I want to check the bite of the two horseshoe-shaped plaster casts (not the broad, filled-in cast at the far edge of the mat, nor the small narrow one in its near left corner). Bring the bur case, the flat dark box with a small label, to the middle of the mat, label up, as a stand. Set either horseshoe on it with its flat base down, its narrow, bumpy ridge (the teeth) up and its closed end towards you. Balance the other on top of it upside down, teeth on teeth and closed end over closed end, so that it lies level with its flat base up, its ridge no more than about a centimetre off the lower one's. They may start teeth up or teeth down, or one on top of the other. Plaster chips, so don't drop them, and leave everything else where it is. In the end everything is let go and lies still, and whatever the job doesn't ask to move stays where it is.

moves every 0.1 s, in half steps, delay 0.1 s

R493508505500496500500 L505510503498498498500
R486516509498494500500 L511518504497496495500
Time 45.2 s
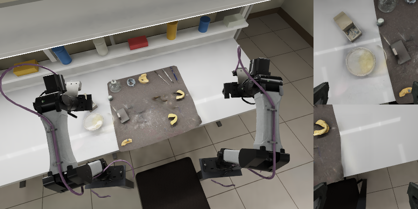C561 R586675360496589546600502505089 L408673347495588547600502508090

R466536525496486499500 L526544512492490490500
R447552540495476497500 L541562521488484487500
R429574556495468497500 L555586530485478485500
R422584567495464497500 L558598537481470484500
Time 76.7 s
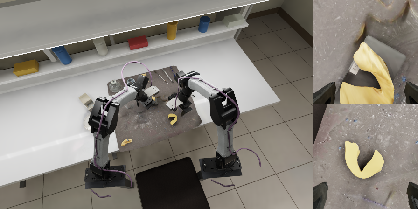C561 R523729361468590470436503577088 L484740385532592523561499421075

L482440488
L479416485
R497512495 L465396482509496498500
R494522491500500498500 L453390480509492498500
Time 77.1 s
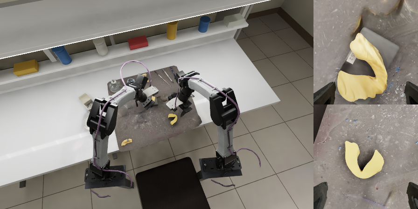C561 R523729362468590470436503577088 L481734383531593522561498421075

R496522491 L461418481507494497500
R490528490 L449438473504486499507
R486534489503500497500 L439452462500480500507
R484544486 L428446456500474502500
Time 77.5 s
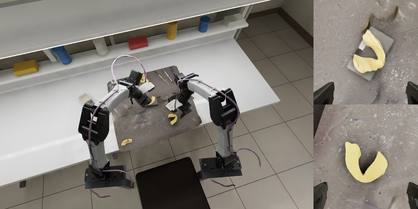C561 R522733360469590470436503577088 L475724379531592525565499424081

R484542488 L422430463506470501505
R487538495 L421426467508468500505
R488530499505500497500 L423436467506468501500
R492520500 L442456475504474501500
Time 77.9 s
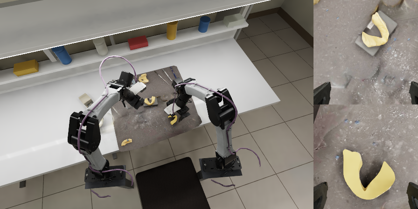C561 R520739357469590469436504577088 L464714374528591531575499434085

R494516499 L450466477502478502500
R497514497 L456472476502480502500
R497514497 L454470476503480503500
R497514497 L458468479503482503500
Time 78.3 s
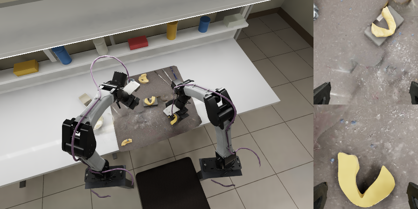C561 R519741357469590470436503576088 L459710372525591533580499441085

R498512498 L463470484503484503500
R500512498 L468476487503486503500
R500508498 L476482489503490503500
R500508498 L476480489506490501505
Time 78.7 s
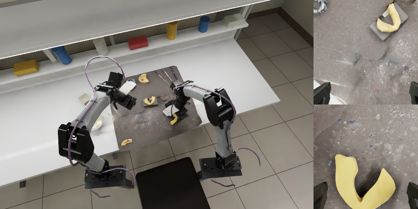C561 R519742357469590470436503577088 L456708370524591534583499445085

R501508496 L476478489506490501505
R501510496 L472478488506490501500
R501510496 L473478490505490503500
R501510496503500497495 L477482491505492503500
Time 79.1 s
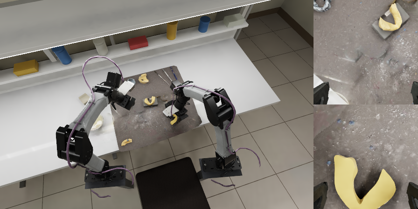C561 R519743357469590470436503577088 L454706369523591535585499447089

R501508496503500497495 L483486492503492503500
R500504498503500497492 L485488495503494503500
R500500500503500497495 L485488495503494503500
L484488497505494503500
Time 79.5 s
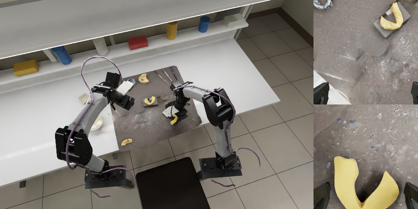C561 R519744356469590470436503577079 L453706368523591535585499447089

L486486497506494501500
L488488497506496501500
L494492499
R502498502502500500495
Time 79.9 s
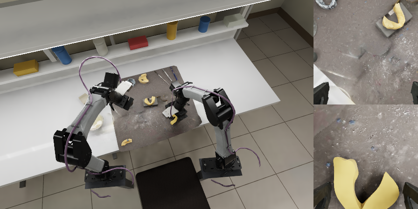C561 R519744356471591471436504577079 L452704368521590537586501449089

R500498500500500500495
R500498500500500500490
R500496500500500500490
R500498500500500500490
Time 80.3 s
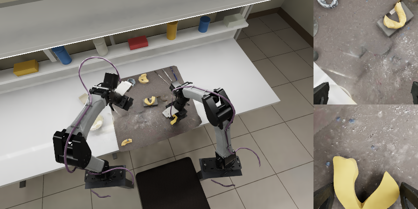C561 R519744356471591471436504577067 L451704368521590537586501450089

R500498500500500500490
R500496500500500500490
R500498500500500500495
R500498500500500500495
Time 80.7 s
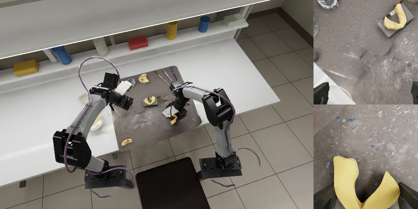C561 R519744356471591471436504577066 L451704368521590538586501450089

R500498500500500500495
R500498500500500500505
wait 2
R500494500
R500490500
R500476500
R500462500
R492434507502506498500
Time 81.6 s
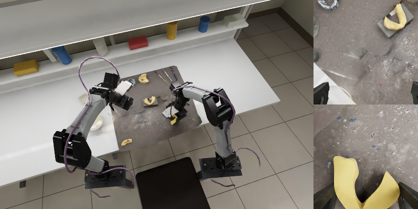C561 R519743356472591470436505577066 L451704368521590538586501450089

R485410513503514497500
R463416529507540485500
R449436538505564475500
R439462544506584471500
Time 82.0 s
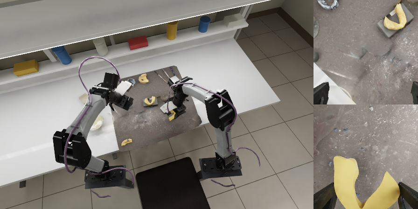C561 R514732360472594478447504585066 L451704368521590538586501450089

R441480549504596470500
R443498555505604475500
R446508560505608478500
R443508564509610488500
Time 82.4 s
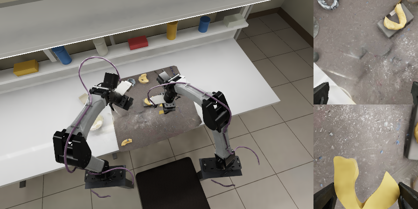C561 R503727366478597493489504599066 L451704368521590538586501450089

R438500571513610495500
R434496572516610503500
R430496577518610510500
R431496575519610516500
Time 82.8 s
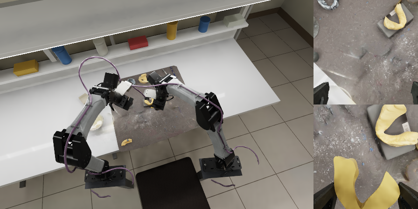C561 R494726373482598509538499592066 L451704368521590538586501450089

R428496577520610521500
R433504574521600525500
R438514571520592529500
R457530556518564522500
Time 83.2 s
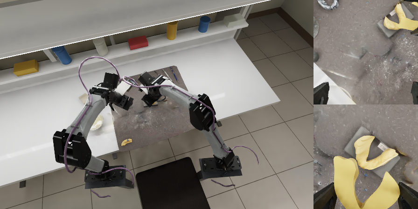C561 R485726380483596524576497565066 L451704368521590538586501450089

R469538549515542517500
R479532541514522513500
R485530532510514508500
R486522528509508506500
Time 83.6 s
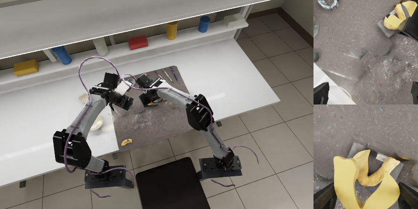C561 R483730382483594529585500552066 L451704368521590538586501450089

R486514528511506504500
R488514526509504504500
R489514524509504504500
R489514522507502504500
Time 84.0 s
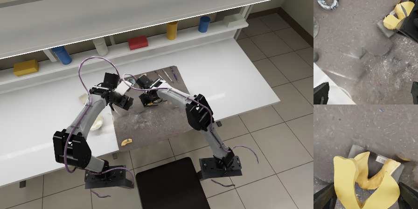C561 R483730383482594530586500551066 L451704368521590538586501450089

R489516522508502502500
R492514519508502502500
R495508515506502501500
R496498511
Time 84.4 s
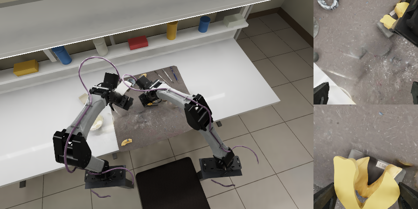C561 R482733385482593532587499550066 L451704368521590538586501450089

R497496505
R499496504
hold
hold
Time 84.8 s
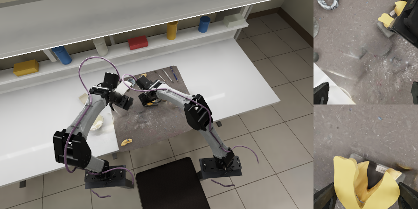C561 R481732386482592534587499550066 L451704368521590538586501450089

hold
R502504500
R502510500
R502512500
R502518498
R503520497
R505522497
R503516497
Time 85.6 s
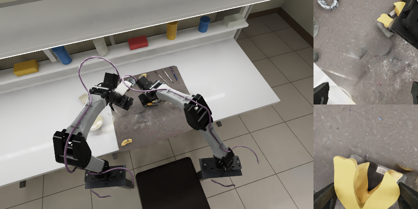C561 R481734386481592534587499550066 L451704368521590538586501450089

R503512497
R503510497
R505510497
R505510497
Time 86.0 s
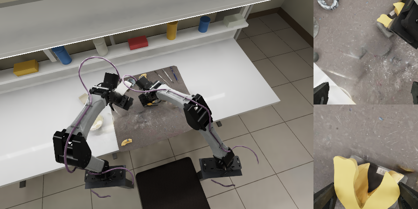C561 R481734386481592534587499550066 L451704368521590538586501450089

R503508497
R502504498
R500504498
hold
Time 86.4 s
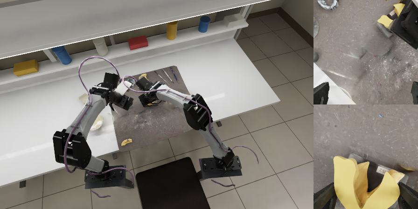C561 R481735386482592534587499550066 L451704368521590538586501450089

hold
hold
hold
R500500500500500502520
R500500500500500502520
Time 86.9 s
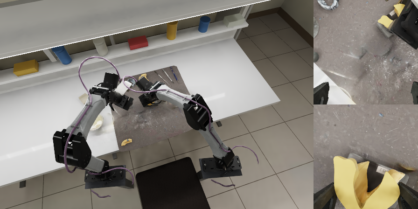C561 R481735386482592534587499550072 L451704368521590538586501450089

R500498500500500502513
R498496498
R498494498
R498496498
R498494498
R500494500
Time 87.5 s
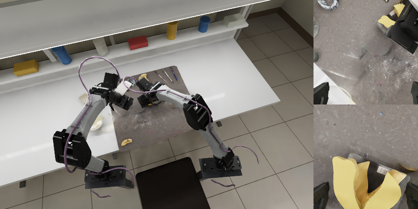C561 R481736386481592533587499550085 L451704368521590538586501450089

R500490498
R501486496
R504474493
R509460488
R512440482
R517420477
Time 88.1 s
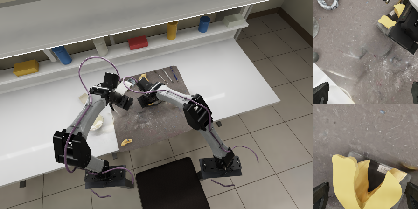C561 R482736385482593532587499550085 L451704368521590538586501450089

R517404477
R516402473
R516398471
R515392468
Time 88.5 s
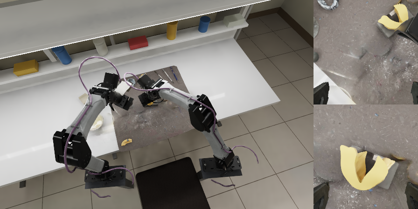C561 R485725382481593533587500549085 L451704368521590538586501450089

R509400475
R509412477
R510440484
R509460486
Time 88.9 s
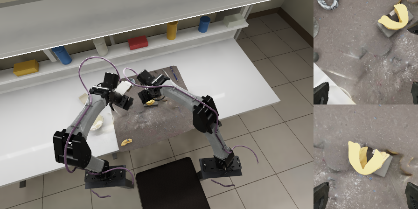C561 R485715380481592533587500549085 L451704368521590538586501450089

R504468489
R502466492
R499466494
R499466496
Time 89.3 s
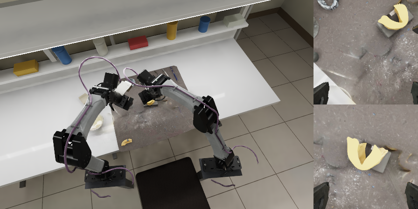C561 R486715379482593532587500549085 L451704368521590538586501450089

R499468496
R498472498
R500482500
R502496502
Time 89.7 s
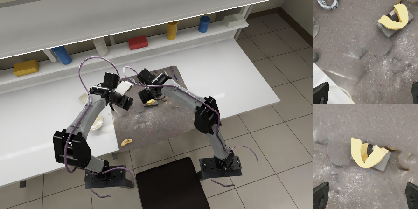C561 R485710379480592533587501550085 L451704368521590538586501450089

R503506503
R504508501
R502508500
R502508500
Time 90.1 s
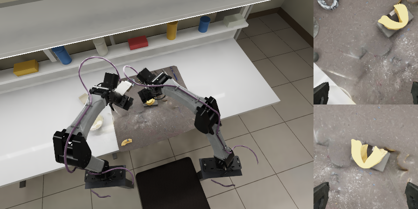C561 R486710379481592534587500550085 L451704368521590538586501450089

R502508500
R502508500
R500508500
R500506500
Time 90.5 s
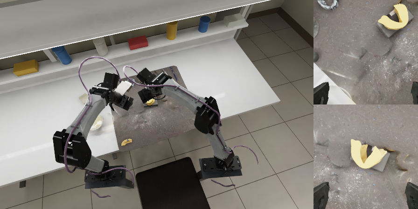C561 R486710379481592534587500549085 L451704368521590538586501450089

R500508500
R500506500
R500506500
R500506500
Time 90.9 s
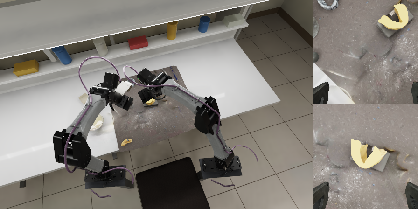C561 R486710379481592534587500549085 L451704368521590538586501450089

R500506500
R500506500
R500506500
R500506500
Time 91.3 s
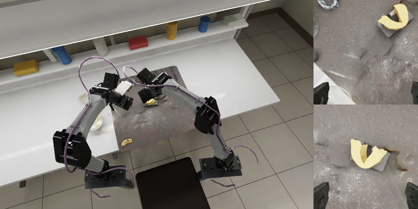C561 R486710379481592534587500549085 L451704368521590538586501450089

R500506500
R500506500
R500504500
done
